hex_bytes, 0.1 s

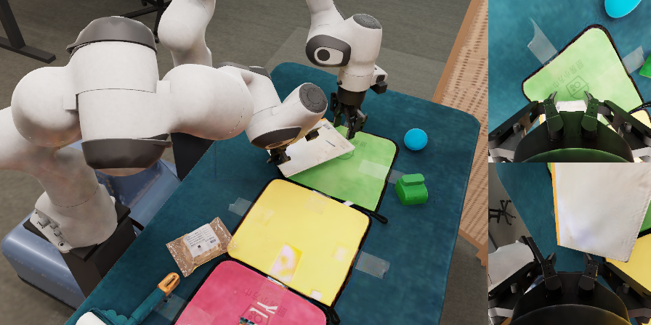R 61 837 856, -25 87 43, 38 50 -78, 59. L 288 835 936, -1 100 -5, 45 -4 -89, 55. Camera 904, 0 72 69, 100 0 0

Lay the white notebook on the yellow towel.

7CB8457D87FE8097FB4C67CC84A802806805806586
